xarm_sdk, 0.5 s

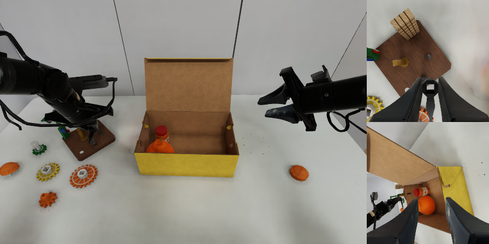R 388 -220 189, 51 64 -58, -22 -55 -80, 35. L 430 258 98, 40 5 -91, 14 -99 1, 20. Camera 15 -16 491, 73 1 -68, -1 -100 -2
right.set_servo_cartesian([388.0, -220.0, 189.0, -125.7, -8.1, -32.5])
right.set_gripper_position(297)
left.set_servo_cartesian([430.5, 258.0, 98.4, 179.6, -23.9, 8.2])
left.set_gripper_position(174)

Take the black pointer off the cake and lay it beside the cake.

right.set_servo_cartesian([384.7, -213.9, 197.0, -124.3, -8.5, -31.2])
right.set_gripper_position(293)
left.set_servo_cartesian([407.7, 202.8, 35.5, 179.8, -23.9, -0.1])
left.set_gripper_position(0)
